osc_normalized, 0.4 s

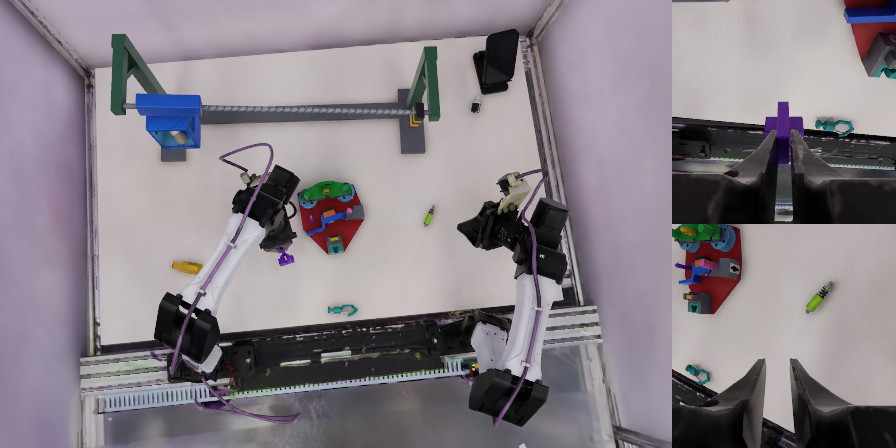R 240 -289 184, 62 49 -61, 18 -85 -49, 20. L 242 113 137, 1 -3 -100, 20 -98 3, 8. Camera 40 21 1391, 19 -3 -98, -10 -99 1

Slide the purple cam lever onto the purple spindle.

[0.000, 0.000, 0.000, 0.000, 0.000, 0.000, 0.54, 0.230, -0.174, 0.001, 0.029, -0.092, -0.074, 1.00]
